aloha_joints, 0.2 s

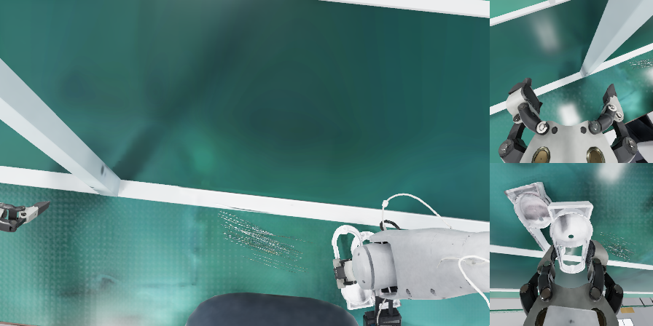R joints 27 -68 -71 -115 -120 -25 -6, 275 -195 76, -1 4 -100, -27 96 4, 59. L joints 103 -69 -136 -112 33 -49 -67, 346 455 251, 74 -29 -61, -36 -93 1, 121. Camera 182 20 1312, 23 3 -97, 12 -99 0
[1.795, -1.201, -2.382, -1.953, 0.584, -0.850, -1.163, 1.00, 0.463, -1.183, -1.235, -2.002, -2.091, -0.433, -0.103, 0.49]

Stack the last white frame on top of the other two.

[1.795, -1.201, -2.382, -1.953, 0.584, -0.850, -1.163, 1.00, 0.481, -1.184, -1.262, -2.027, -2.141, -0.414, -0.106, 0.15]
